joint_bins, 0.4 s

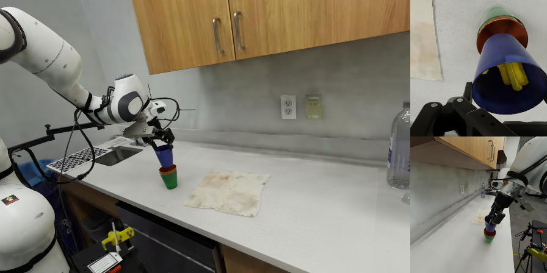R joints 21 -4 11 -138 0 154 1, 476 307 190, 29 18 -94, -54 84 0, 78. Camera 141 -564 514, 51 80 -32, 80 -58 -17

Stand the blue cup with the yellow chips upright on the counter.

127 128 129 128 128 128 128 111
